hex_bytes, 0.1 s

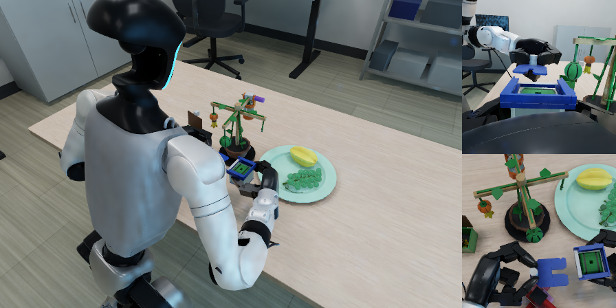R 26 578 546, -81 0 59, 58 -5 81, 47, tips -36 55 134, -38 110 127, -59 42 53. L -69 551 600, 80 -4 -60, 60 1 80, 12, tips 23 74 117, 24 95 119, 54 44 49. Camera 694, 0 68 73, 100 0 0

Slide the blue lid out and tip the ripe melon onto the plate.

7FE88B7AF89E7947D5FFF800800800800800800800800800800800800800800800FFF800800800800800800800800800
